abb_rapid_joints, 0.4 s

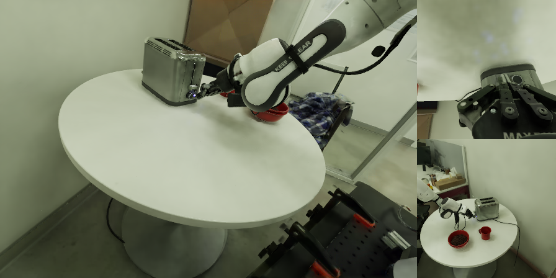R joints -37 57 24 -106 -39 197 7, 736 -61 50, 65 22 -73, -14 98 17, 0. Camera 185 415 356, 57 -61 -55, -60 -77 23
MoveAbsJ [-36.6,57.2,23.9,-105.9,-39.2,196.5,7.4], vmax, fine, tool0;
g_MoveTo 0.3;

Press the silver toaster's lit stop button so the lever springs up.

MoveAbsJ [-36.5,59.2,25.1,-102.3,-39.2,193.2,7.4], vmax, fine, tool0;
g_MoveTo 0.0;
